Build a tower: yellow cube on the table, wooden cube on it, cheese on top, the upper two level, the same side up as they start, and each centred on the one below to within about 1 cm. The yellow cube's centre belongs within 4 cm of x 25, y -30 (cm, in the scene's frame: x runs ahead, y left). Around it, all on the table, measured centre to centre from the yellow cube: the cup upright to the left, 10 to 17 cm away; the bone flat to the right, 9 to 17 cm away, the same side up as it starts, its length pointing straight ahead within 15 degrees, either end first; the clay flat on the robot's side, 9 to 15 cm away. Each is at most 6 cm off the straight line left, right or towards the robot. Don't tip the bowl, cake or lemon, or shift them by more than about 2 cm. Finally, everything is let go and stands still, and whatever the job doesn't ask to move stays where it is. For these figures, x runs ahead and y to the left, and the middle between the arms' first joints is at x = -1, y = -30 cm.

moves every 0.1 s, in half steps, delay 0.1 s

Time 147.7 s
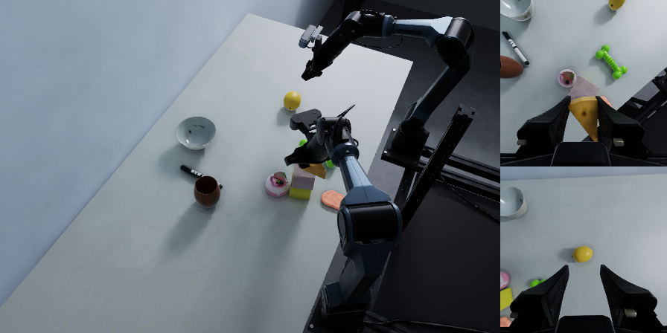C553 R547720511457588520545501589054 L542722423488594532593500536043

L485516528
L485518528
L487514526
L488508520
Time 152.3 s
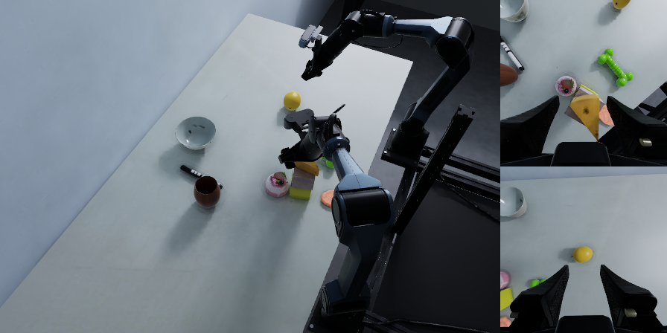C553 R547720511457588520545501589054 L538727428488594531593500536085

L442436474502492500505
L407452465500488500505
L373472459500484500507
L359482459500482500505
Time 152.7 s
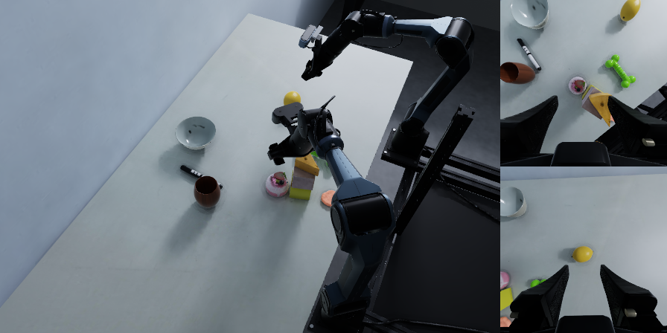C553 R547720511457588520545501589054 L528719424486594531591500541090

L353488458502480500508
L351492460500480500506
L351500460500480498500
L350502462500482498500
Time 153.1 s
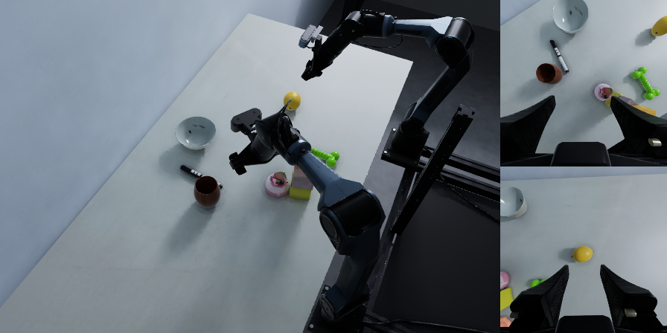C553 R547720511457588520545501589054 L503717418481594530585501552099

L372520467500484498500
L391536473500486498500
L428558483500490498500
L450566495502492500500
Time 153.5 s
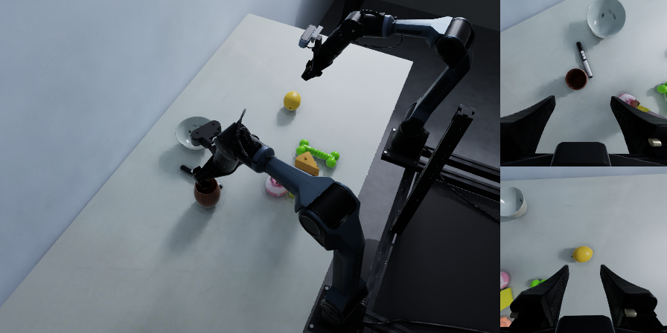C553 R547720511457588520545501589054 L482722411479594527579500561099

L475562504502494500500
L489558504
L497536504
L499518504
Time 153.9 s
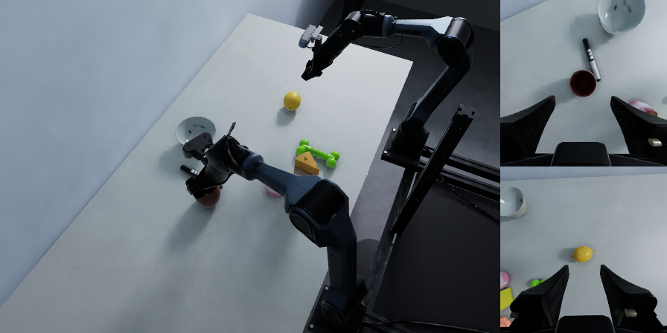C553 R547720511457588520545501589054 L478732411479594526578500563099

L499504504
hold
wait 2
L494522509
L487544514502498500500
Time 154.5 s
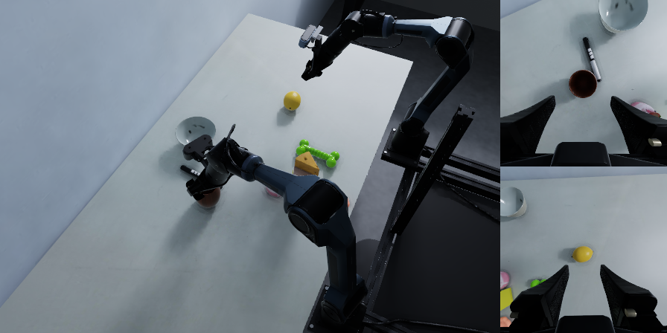C553 R547720511457588520545501589054 L478733411478594527578500563099

L482562519
L482566519
L487550516
L490540512
